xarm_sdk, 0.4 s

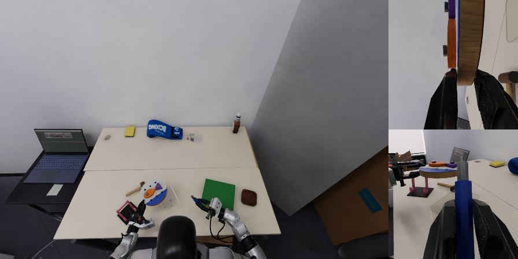R 239 -72 185, 45 89 -1, 89 -45 -1, 16. L 256 207 143, 98 -22 1, -1 -9 -100, 16. Camera -62 -44 1023, 69 -2 -73, -3 -100 0
right.set_servo_cartesian([239.0, -71.7, 185.1, -151.4, -89.1, 34.6])
right.set_gripper_position(163)
left.set_servo_cartesian([256.2, 207.4, 143.3, -89.6, -5.4, -102.8])
left.set_gripper_position(167)

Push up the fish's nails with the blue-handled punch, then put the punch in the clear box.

right.set_servo_cartesian([261.2, -43.5, 165.2, -168.2, -76.4, 48.3])
right.set_gripper_position(0)
left.set_servo_cartesian([263.0, 258.7, 133.9, -90.2, -1.9, -89.8])
left.set_gripper_position(0)
